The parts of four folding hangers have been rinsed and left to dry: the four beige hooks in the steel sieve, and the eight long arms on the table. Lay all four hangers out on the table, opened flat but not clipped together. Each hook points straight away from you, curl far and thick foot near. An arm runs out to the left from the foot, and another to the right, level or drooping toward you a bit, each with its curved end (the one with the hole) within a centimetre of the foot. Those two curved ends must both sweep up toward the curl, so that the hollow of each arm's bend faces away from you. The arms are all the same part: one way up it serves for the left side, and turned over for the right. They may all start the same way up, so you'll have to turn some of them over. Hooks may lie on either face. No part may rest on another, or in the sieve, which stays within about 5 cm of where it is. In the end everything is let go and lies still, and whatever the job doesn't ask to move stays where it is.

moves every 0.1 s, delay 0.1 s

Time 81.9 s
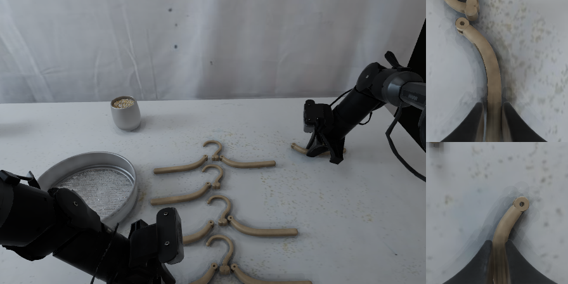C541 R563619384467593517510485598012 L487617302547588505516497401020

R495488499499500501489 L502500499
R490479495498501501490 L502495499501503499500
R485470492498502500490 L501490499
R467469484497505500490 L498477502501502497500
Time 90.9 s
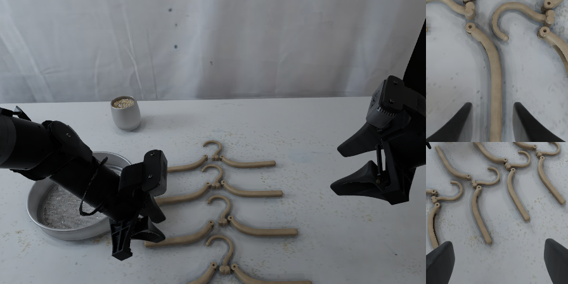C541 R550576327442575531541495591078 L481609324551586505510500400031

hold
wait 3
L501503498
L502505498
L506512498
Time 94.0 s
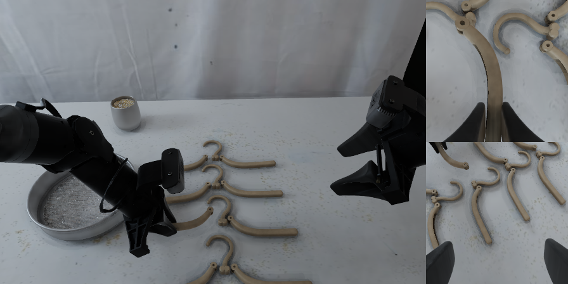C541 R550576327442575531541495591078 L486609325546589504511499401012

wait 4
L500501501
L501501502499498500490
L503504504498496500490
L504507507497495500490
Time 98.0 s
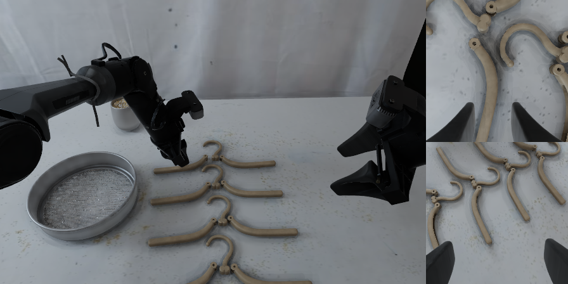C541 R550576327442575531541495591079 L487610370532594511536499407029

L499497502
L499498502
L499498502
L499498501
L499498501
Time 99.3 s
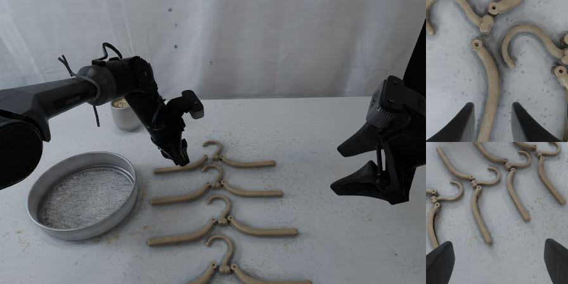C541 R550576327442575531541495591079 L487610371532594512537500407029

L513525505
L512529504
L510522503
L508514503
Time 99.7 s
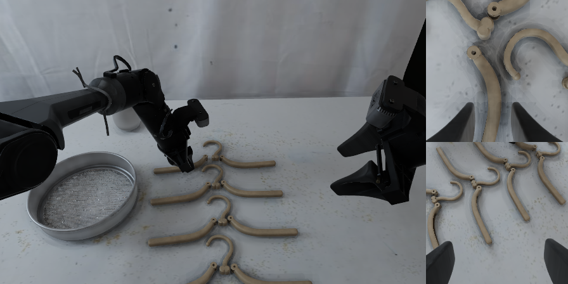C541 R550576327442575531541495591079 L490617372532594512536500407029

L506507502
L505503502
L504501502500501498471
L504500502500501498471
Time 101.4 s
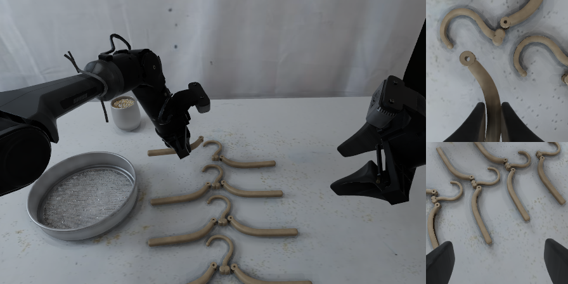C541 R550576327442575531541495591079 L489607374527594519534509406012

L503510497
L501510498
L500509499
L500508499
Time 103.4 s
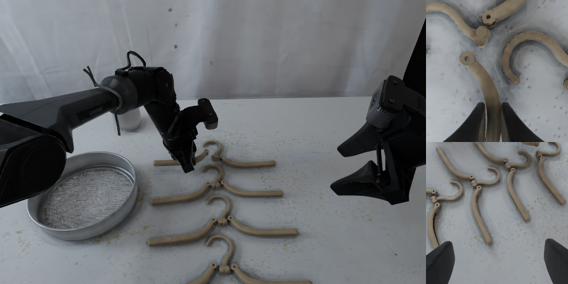C541 R550576327442575531541495591079 L491615373524596517528510405012

L504504503502501499490
L505500504
L505498504
L504498503
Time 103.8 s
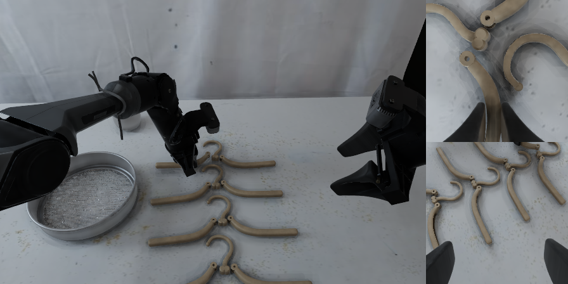C541 R550576327442575531541495591079 L492617373524595518528511405012

L502498501
L501499500
L501499500500500500518
L501499500500500500518
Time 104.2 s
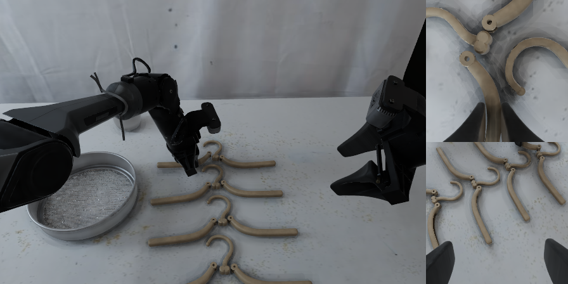C541 R550576327442575531541495591079 L493617374524595519527512405013

L501499500500500500514
hold
L499493499
L497486498
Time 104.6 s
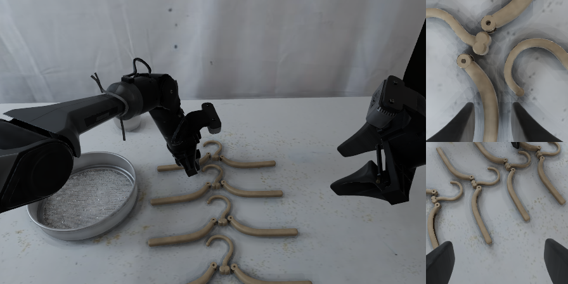C541 R550576327442575531541495591079 L493617374524595518527512405029

L491470492499501498500
L486455485499502497500
L480435474501504493500
L474423468504506489500
L470424456506508486540
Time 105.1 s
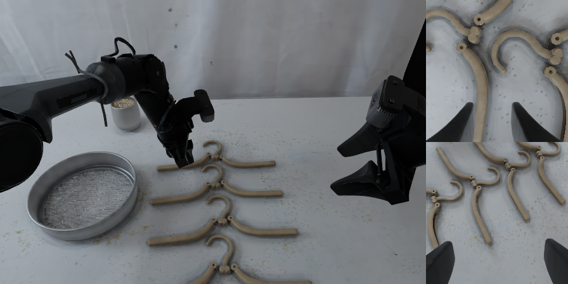C541 R550576327442575531541495591079 L489604368527595517525510404029

L469430448509508485540
L469443440511507485536
L469453435513505485517
L469466432514503487506
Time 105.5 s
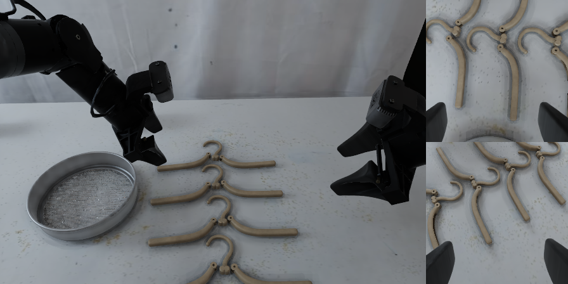C541 R550576327442575531541495591079 L478583349543588521519514403076

L470475430515501488500
L474485438515500490500
L478492447514499492500
L486496466510498495500
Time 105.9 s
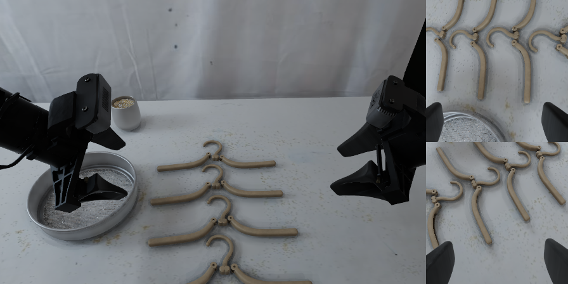C541 R550576327442575531541495591079 L469576326553578533519526405079

L492497481507498496500
L496497494504498498500
L498497498502499498500
L499497500
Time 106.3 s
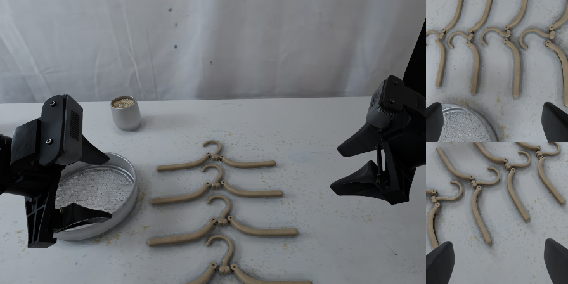C541 R550576327442575531541495591079 L466575319555574538521532408079

L499497500
L500497499
L500497499
L500498499
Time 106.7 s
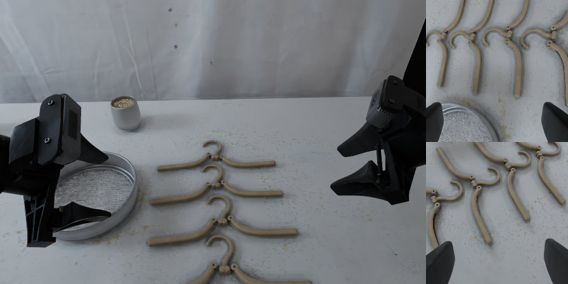C541 R550576327442575531541495591079 L466575319555574539521533408079

hold
hold
hold
hold
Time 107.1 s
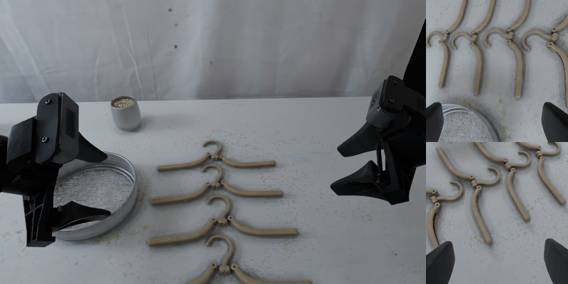C541 R550576327442575531541495591079 L466575319555573540522533408079

hold
hold
hold
hold
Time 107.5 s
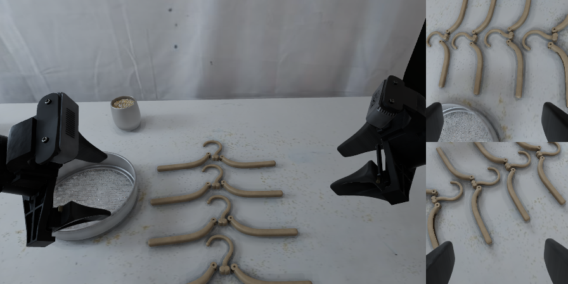C541 R550576327442575531541495591079 L466575319555573540522533408079

hold
hold
hold
hold
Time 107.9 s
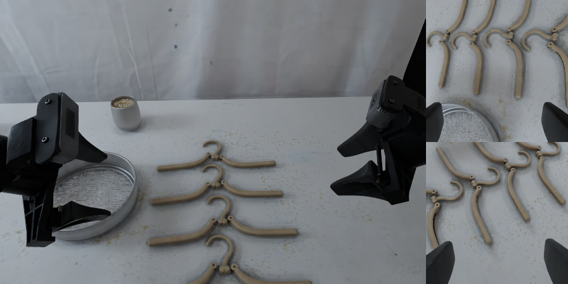C541 R550576327442575531541495591079 L466575319555573540522533408079

hold
hold
hold
hold
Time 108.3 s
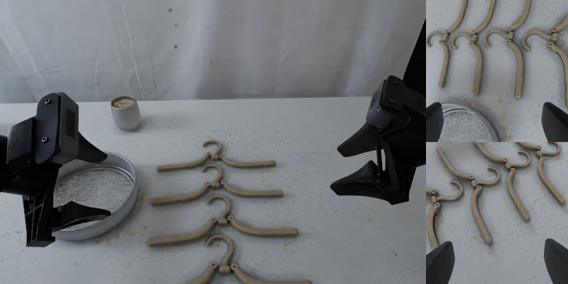C541 R550576327442575531541495591079 L466575319555573540522533408079

done
